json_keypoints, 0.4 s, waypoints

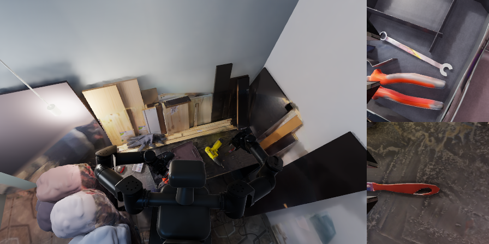R 460 -388 53, 0 0 -100, -76 -64 0, 38. L 221 160 73, -1 1 -100, -58 -82 0, 54. Camera -95 18 1393, 50 0 -87, 3 -100 2
{"right": {"points": [459.6, -387.9, 173.1, 482.0, -369.7, 53.1, 437.8, -406.9, 53.1]}, "left": {"points": [222.3, 158.7, 193.2, 199.8, 129.3, 73.2, 242.6, 189.7, 73.2]}}

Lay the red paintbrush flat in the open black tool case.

{"right": {"points": [461.9, -399.2, 138.1, 485.2, -381.9, 18.1, 439.7, -417.9, 18.1]}, "left": {"points": [222.2, 158.5, 193.2, 199.7, 129.1, 73.2, 242.6, 189.6, 73.3]}}
